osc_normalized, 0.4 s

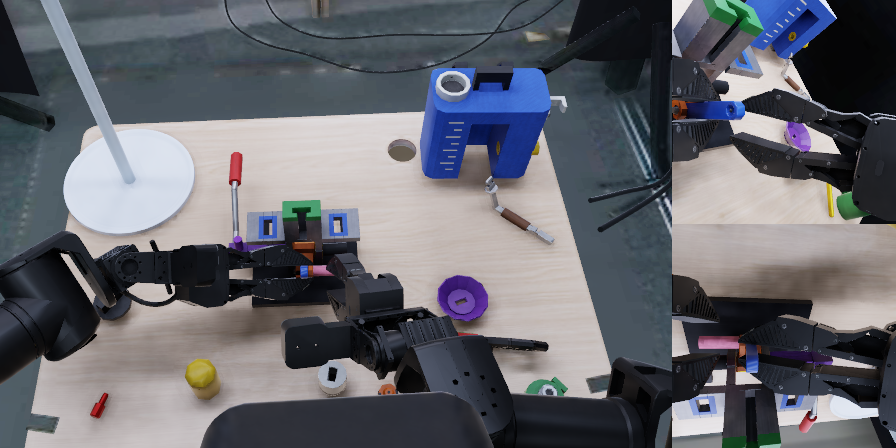R 454 -26 71, 65 26 -71, 74 -1 68, 30. L 473 25 68, 23 -86 -45, -87 2 -49, 16. Camera 19 0 906, 54 -3 -84, -5 -100 0

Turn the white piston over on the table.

[0.015, -0.073, 0.103, 0.324, 0.358, 0.201, -0.12, 0.000, 0.000, 0.000, 0.000, 0.000, 0.000, 1.00]
